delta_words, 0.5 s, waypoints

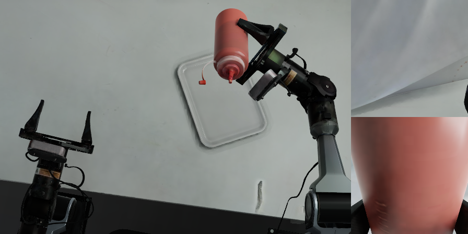R 125 1019 456, -84 -21 50, 45 -80 40, 70. L -248 1140 327, 21 -6 98, 96 19 -20, 100. Camera 1434, 0 96 27, 100 0 0

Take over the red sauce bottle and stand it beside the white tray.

R left 11 down 33 near 5 tipnear 17 ccw 2 tipleft 6 close 15 L right 68 up 41 away 31 cw 15 tipleft 2
